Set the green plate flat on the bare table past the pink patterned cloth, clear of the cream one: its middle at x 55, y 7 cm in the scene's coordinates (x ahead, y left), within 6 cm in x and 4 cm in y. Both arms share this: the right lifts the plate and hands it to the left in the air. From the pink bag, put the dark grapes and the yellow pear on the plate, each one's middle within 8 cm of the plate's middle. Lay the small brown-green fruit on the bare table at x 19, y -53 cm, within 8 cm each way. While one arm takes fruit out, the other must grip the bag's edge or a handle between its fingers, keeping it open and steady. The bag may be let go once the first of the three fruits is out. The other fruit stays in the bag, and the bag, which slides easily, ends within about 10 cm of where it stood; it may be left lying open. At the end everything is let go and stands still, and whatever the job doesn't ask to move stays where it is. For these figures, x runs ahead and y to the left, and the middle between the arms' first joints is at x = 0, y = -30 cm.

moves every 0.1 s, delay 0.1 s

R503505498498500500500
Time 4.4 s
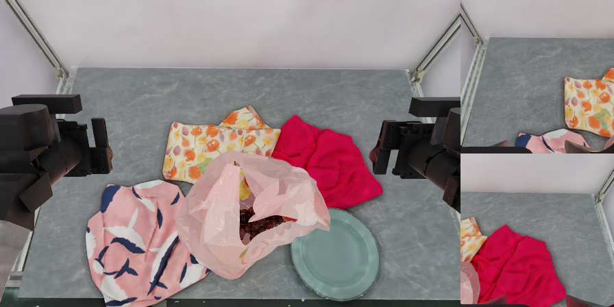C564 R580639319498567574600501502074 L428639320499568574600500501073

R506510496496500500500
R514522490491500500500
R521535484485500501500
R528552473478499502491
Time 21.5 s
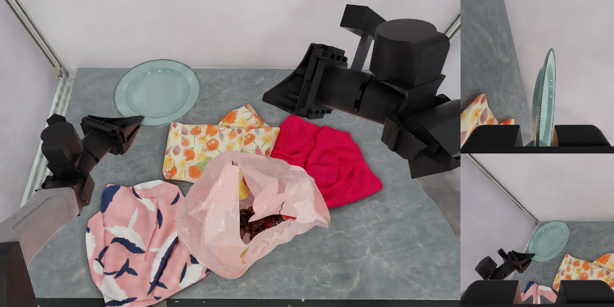C564 R511601325427537557566559547009 L444655350531529591508404528006

R469527471519486463500 L437536503502472500495
R473529473519486463500 L435543504501471500495
R482537474514487464494 L439547502500473499495
R490541477511489466494 L443545501499474499495
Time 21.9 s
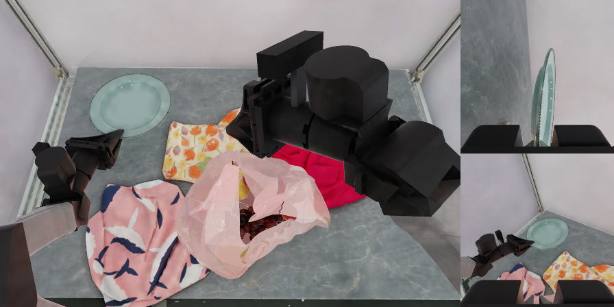C564 R497602311427544552566526570003 L428669348510530595503405530006

R502551480503492468500 L454537502500479500495
R509558481497494470500 L463530504500483500495
R516564480492496473500 L474524504498488500495
R520570477489497475500 L481522503495491499495
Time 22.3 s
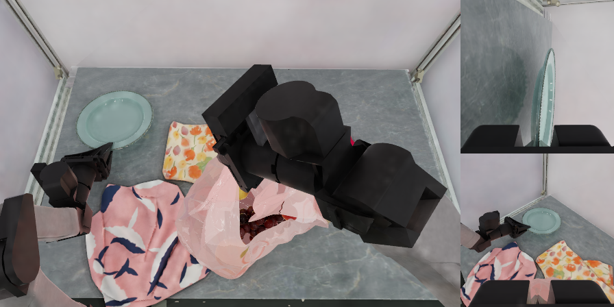C564 R495609302433556549562505579000 L417683348495535594498406535006

R525571471488497477500 L485520503491492498495
R530559466491497482500 L486521503487493498495
R532544464495496489500 L486522503484493498495
R533537465498496493500 L487523502482494498495
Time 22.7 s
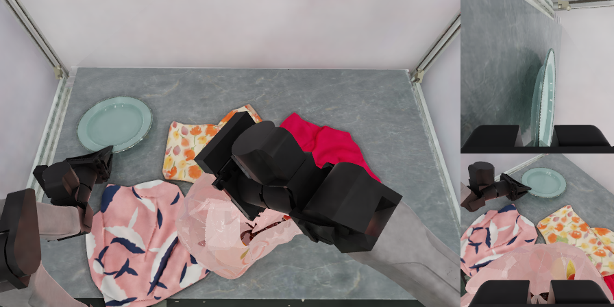C564 R501630293445575538559503580000 L416687348493540591497408540006

R531535470501497497500 L488520500484494498495
R527537475502497499500 L489519498485494499495
R527539477503498500500 L491520494486494499495
R527538478503498501500 L491521492486494499495
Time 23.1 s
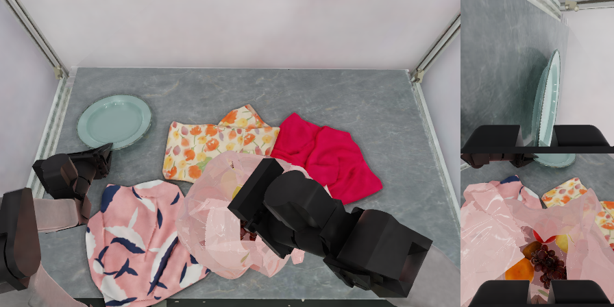C564 R514642281448578534557503582000 L415688350493544589496410544005

R524533481504498502500 L491522491487494499495
R521529484504498502500 L490522491487494499495
R513521490504499502500 L490522491487494499495
R507517494503499501500 L492522491488495499495
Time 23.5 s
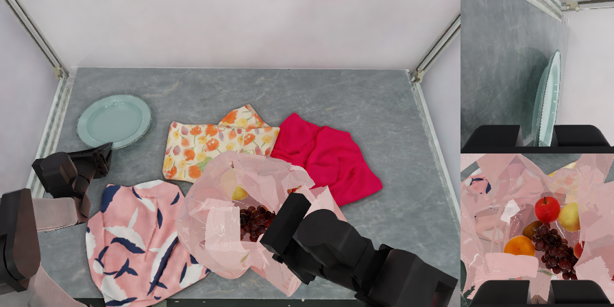C564 R524652273446577535556502583000 L415687351493546589495411545005

R502511499 L493522490488495499495
R499508501 L495522489489496499495
R499507502 L497520489490497499523
R499507502 L498518490492498499523
